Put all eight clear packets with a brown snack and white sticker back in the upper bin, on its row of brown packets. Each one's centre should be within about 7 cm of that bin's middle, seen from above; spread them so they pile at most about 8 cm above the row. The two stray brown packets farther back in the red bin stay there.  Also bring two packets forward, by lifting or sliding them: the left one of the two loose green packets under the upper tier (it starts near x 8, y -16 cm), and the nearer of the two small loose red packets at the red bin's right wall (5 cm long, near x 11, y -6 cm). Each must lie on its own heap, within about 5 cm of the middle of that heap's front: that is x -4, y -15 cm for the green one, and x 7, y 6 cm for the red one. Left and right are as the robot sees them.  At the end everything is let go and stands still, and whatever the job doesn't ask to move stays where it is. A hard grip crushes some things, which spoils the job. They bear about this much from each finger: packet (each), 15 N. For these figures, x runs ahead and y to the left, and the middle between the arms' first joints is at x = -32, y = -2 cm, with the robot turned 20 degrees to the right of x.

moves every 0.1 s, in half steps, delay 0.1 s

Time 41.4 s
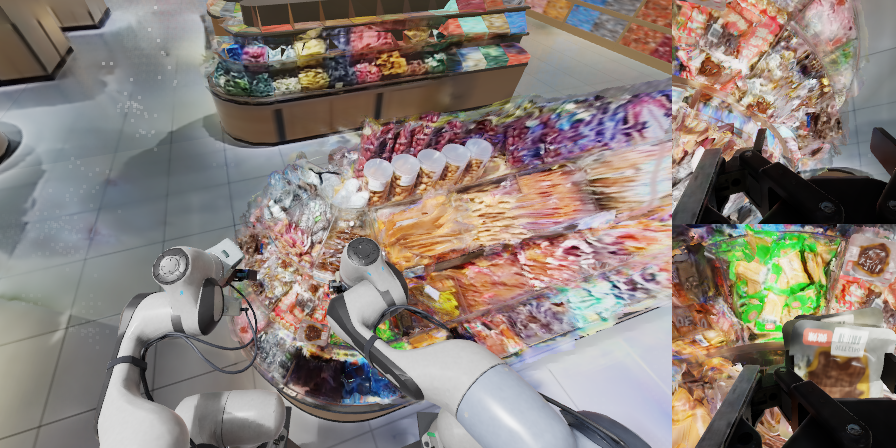C550 R512712360498597523400499494069e578628246 L427696363503589545400503501088e438650215

R453502605
R451504608498502504500
R453504605498504504500
R451506606500504504500
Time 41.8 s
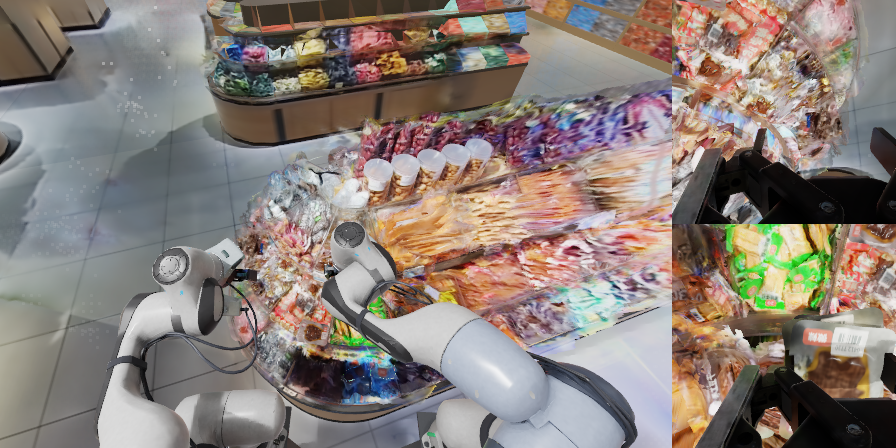C550 R509713374503597525400503497069e575626261 L427696363503589545400503501088e438650215

R452506599499504506500
R453504589499502506500
R458504577497500506500
R466510562497500506500
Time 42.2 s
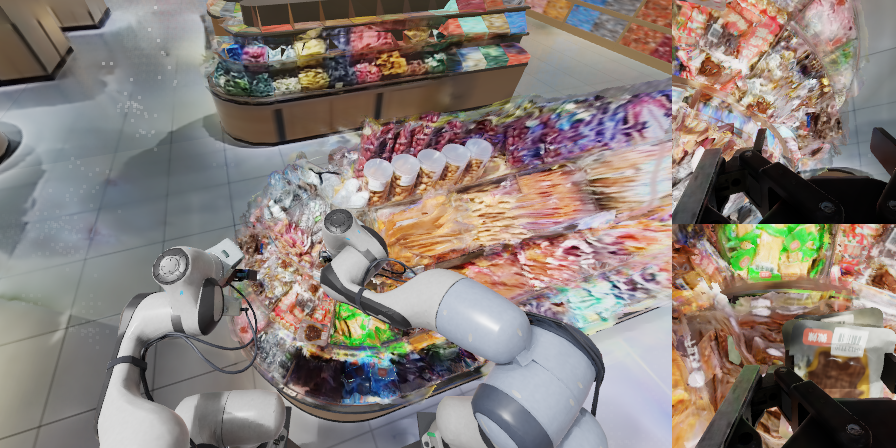C550 R506714387505596528400505501069e576625277 L427696363503589545400503501088e438650215

R473512547495500507500
R479514534494500505500
R483512528494498503500
R484512524
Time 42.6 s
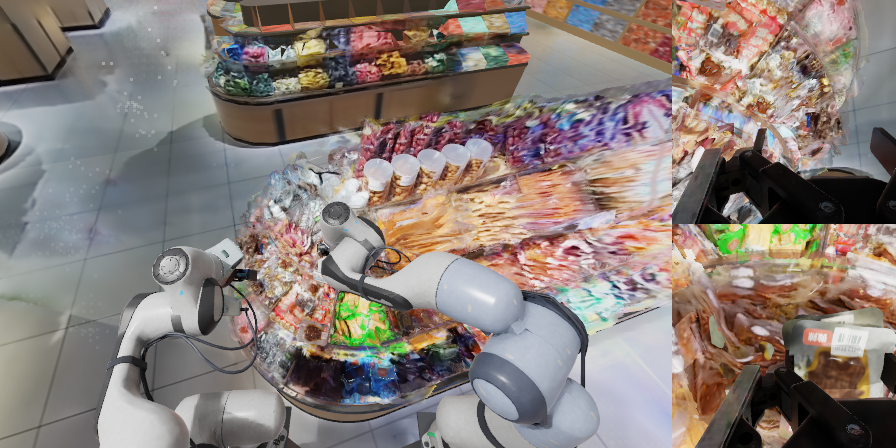C550 R504715394504596528400504502069e578627287 L427696363503589545400503501088e438650215

R486512522494498503500
R486512520494498503500
R486512520
R486510516
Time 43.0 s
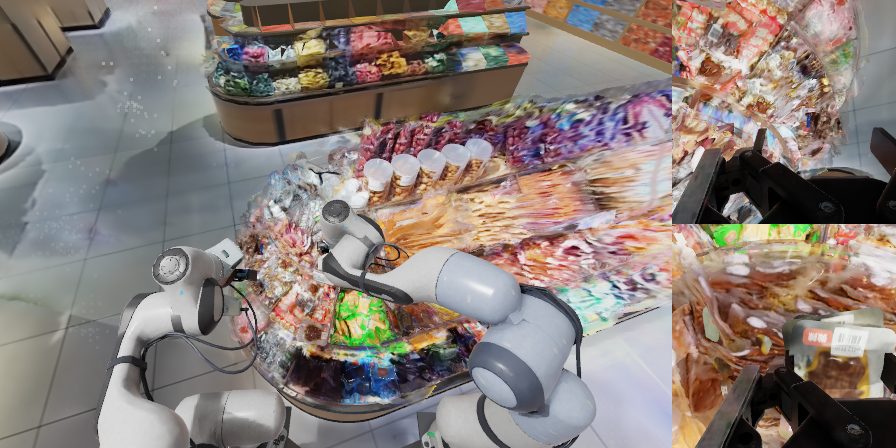C550 R504716397504596529400504502069e579627291 L427696363503589545400503501088e438650215

R487510511
R487508507
R488506505
R488504503
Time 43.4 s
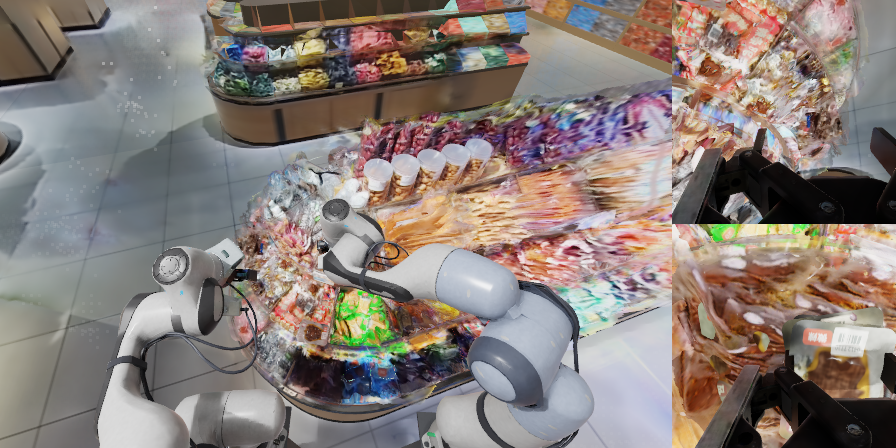C550 R504717398504596528400503501069e579628293 L427696363503589545400503501088e438650215

R488504503
R488504503
R490506503
R494504503
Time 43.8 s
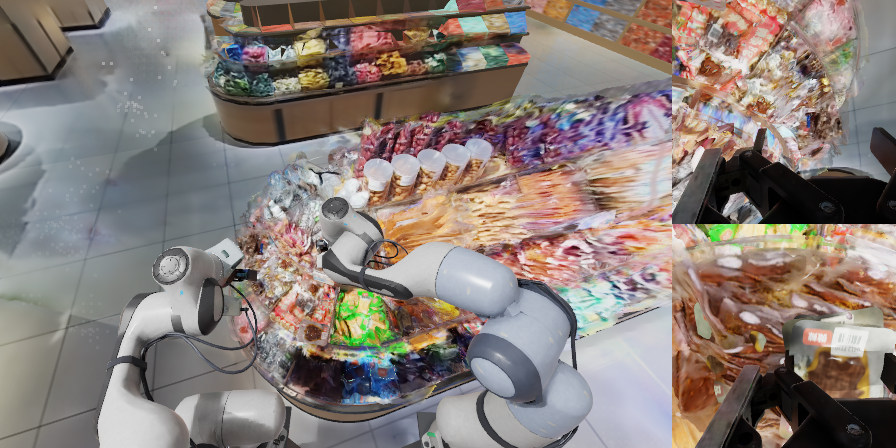C550 R503717399503596527400503501069e579628294 L427696363503589545400503501088e438650215

hold
hold
R504496500
R504496498
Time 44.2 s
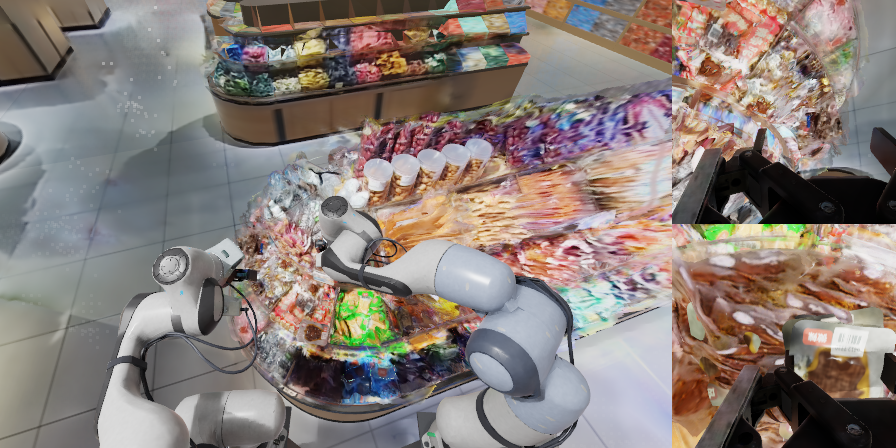C550 R502718399503597526400502501069e580629296 L427696363503589545400503501088e438650215

R504496498
R504496498
R504496498
R504496498
R504496498
R504496498
R502496498
R502496498
R502498498
hold
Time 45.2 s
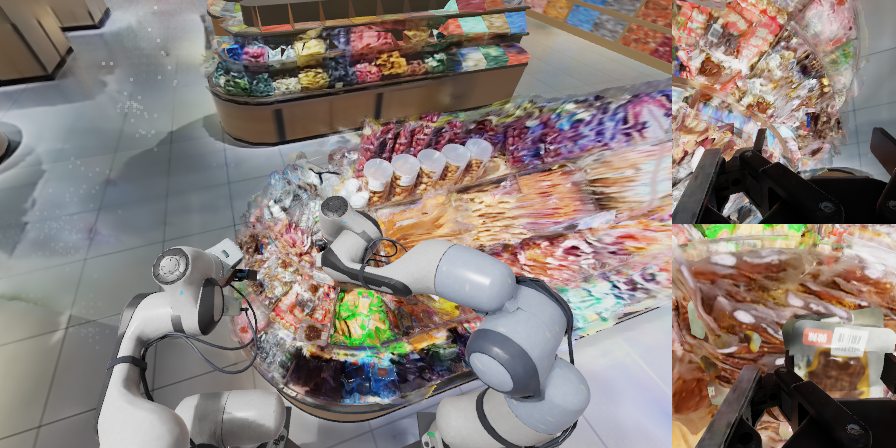C550 R502718399503597526400503500069e580629296 L427696363503589545400503501088e438650215

hold
hold
R502504498
R502504498
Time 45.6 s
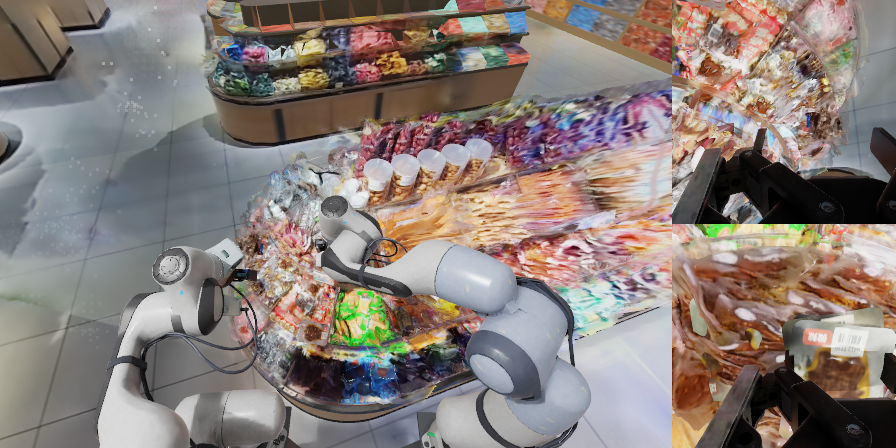C550 R502717399503596527400503500069e579629295 L427696363503589545400503501088e438650215

R502504498
R502504498
R502516502
R501524506
R501530510
R497530512
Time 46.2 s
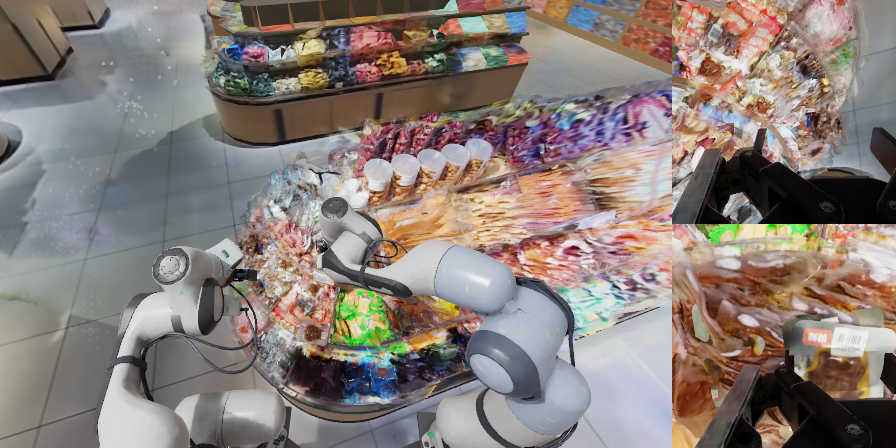C550 R503719398504597526400504501069e579629295 L427696363503589545400503501088e438650215

R491526515
R488526515
R486526516
R484530518
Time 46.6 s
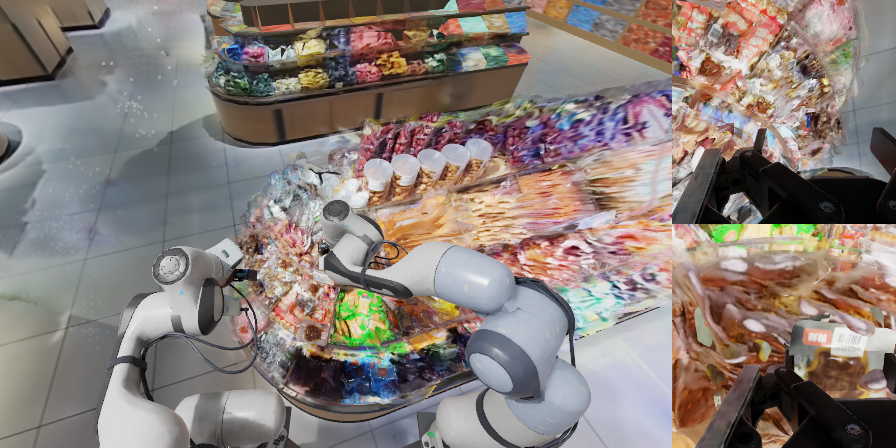C550 R504721399505596526400505500069e580629296 L427696363503589545400503501088e438650215

R484532518
R482530518
R482524516
R481518514
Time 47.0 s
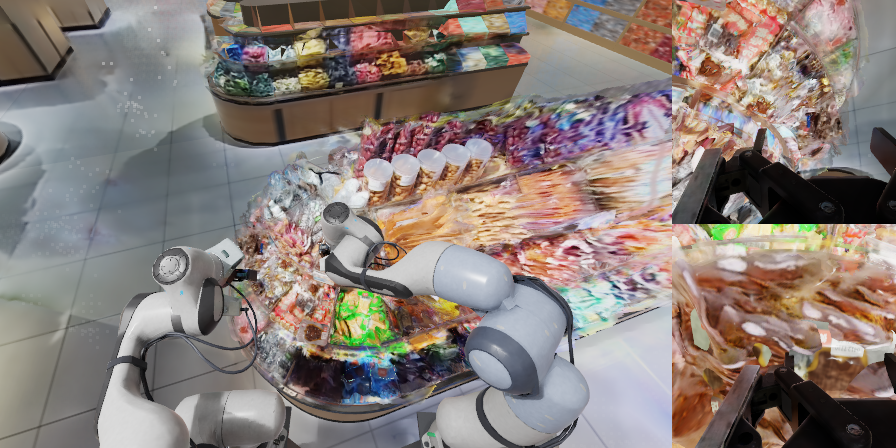C550 R505724399505596526400505500069e580629297 L427696363503589545400503501088e438650215

R483514514
R481512514
R481512514
R483512512
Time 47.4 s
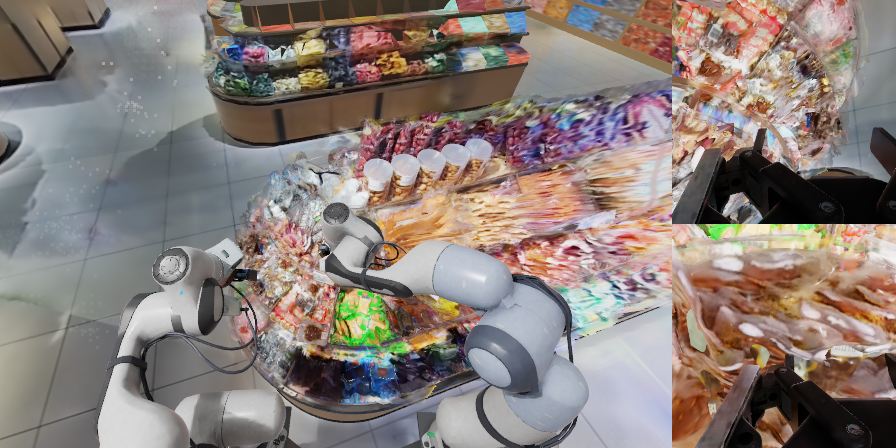C550 R504724400504596527400504500069e580629298 L427696363503589545400503501088e438650215

R487508509
R491502509
R495496507
R496494504
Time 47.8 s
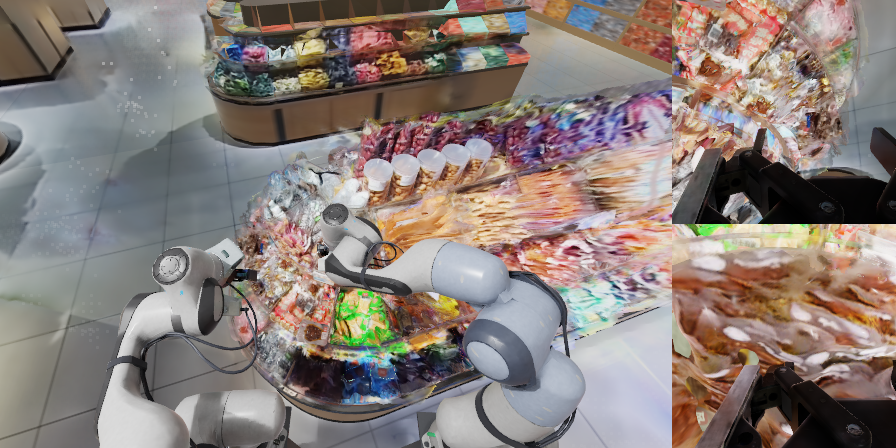C550 R503726401503596526400503501069e580630300 L427696363503589545400503501088e438650215

R498496502
R498496502
R500496502500500500510
R500496502500500500510
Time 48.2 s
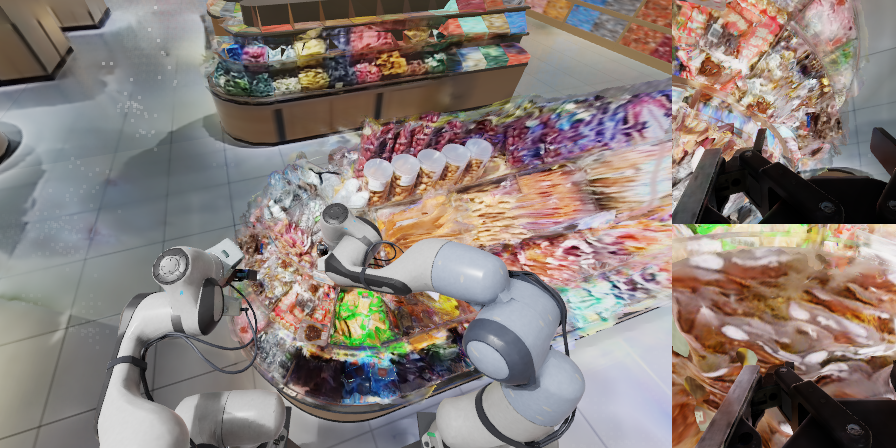C550 R502726401503597526400503501069e580630300 L427696363503589545400503501088e438650215

R500496502500500500509
R502502498
R505508491
R507508491
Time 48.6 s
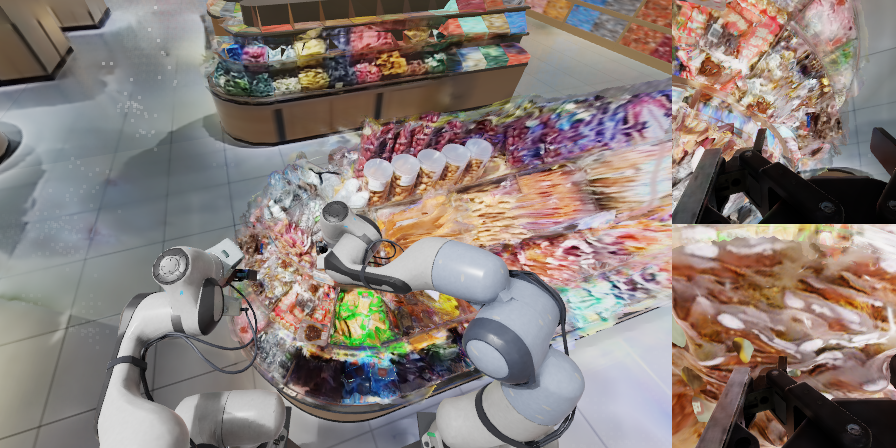C550 R502725402502596527400502501078e580631301 L427696363503589545400503501088e438650215

R507506491
R507504491
R505504493
R503502494
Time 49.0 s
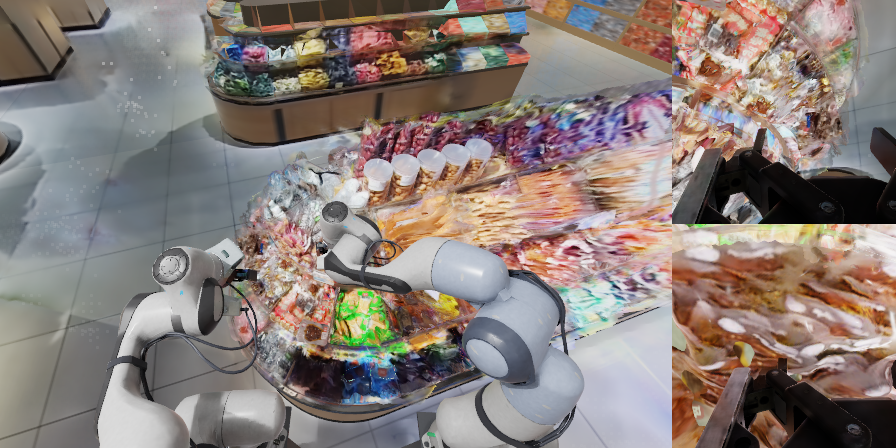C550 R502725402502597526400502501078e580631301 L427696363503589545400503501088e438650215

R504500496
R504496498
R503466492
R501436486
R490424461502490496509
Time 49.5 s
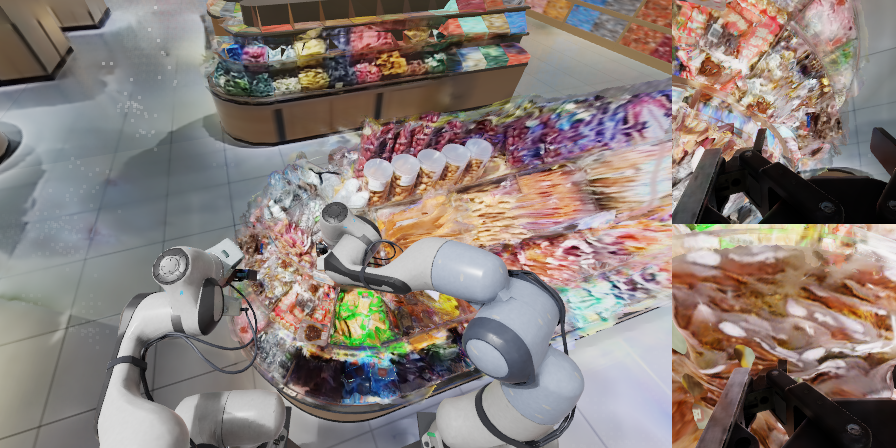C550 R502725401503597526400503501078e580630300 L427696363503589545400503501088e438650215

R479420434499480494509
R477438432498480496509
R474460420497476494500
R475484414497470492500
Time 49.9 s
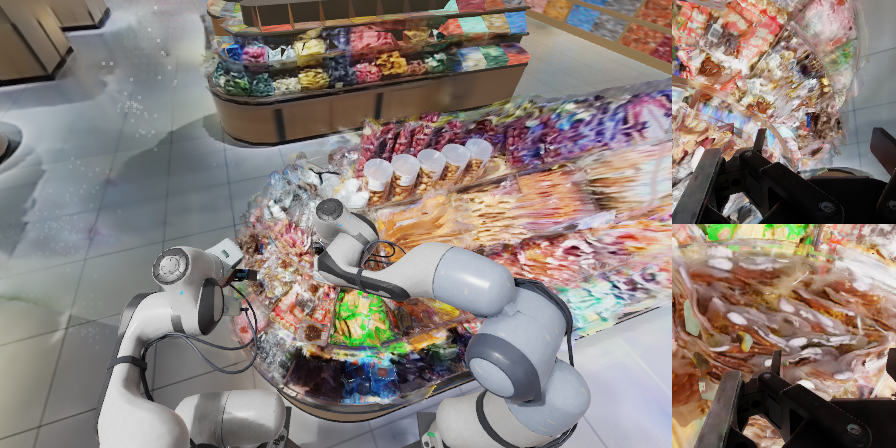C550 R499716395503596527400505493087e578628294 L427696363503589545400503501088e438650215

R477498418495472492500
R477504412495468492500
R474502408497466492500
R477500416497470492500
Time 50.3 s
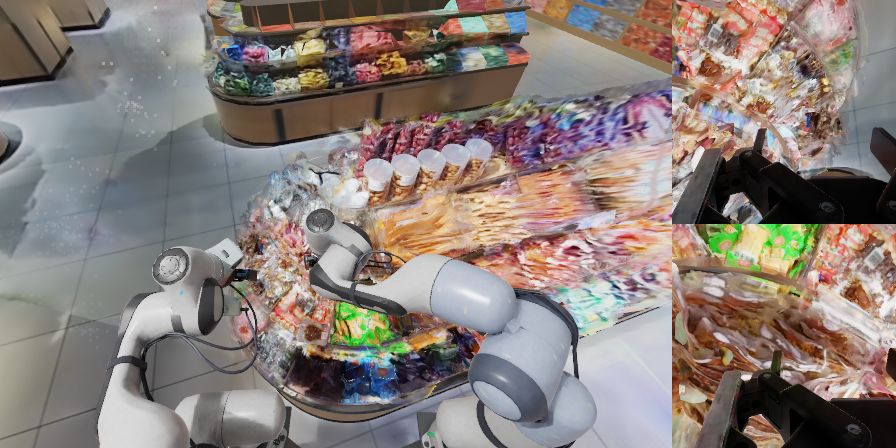C550 R494716384503597525403510477087e577627287 L427696363503589545400503501088e438650215

R475498414499468492500
R473498410499466492500
R475498418497468492500
R475504416497466492500
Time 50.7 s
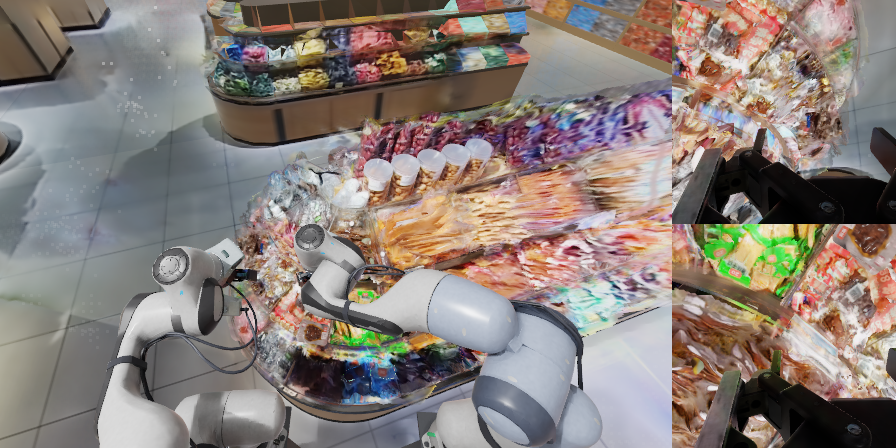C550 R488717373504597525409514460087e575626281 L427696363503589545400503501088e438650215

R473510414497464492500
R481510430497470492500
R481522432497466492500
R479534432497462490500
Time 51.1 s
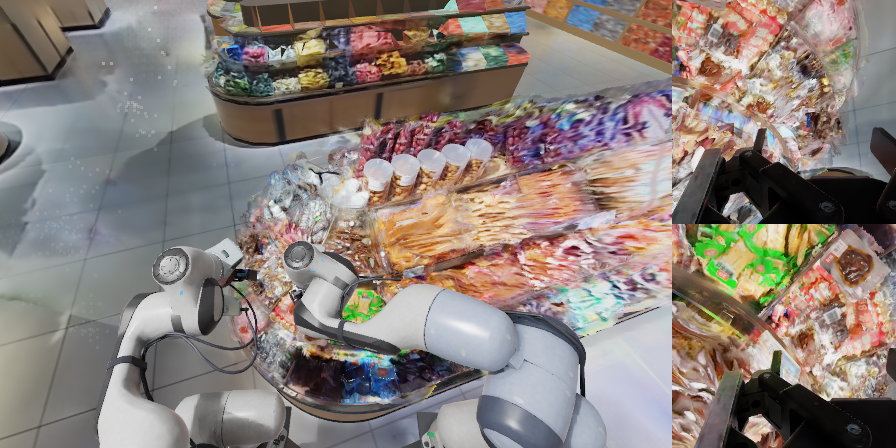C550 R484719362505597525418518445087e574626277 L427696363503589545400503501088e438650215

R477554436497456490500
R476568444497454490500
R480556464497464494500
R482566480497466494500
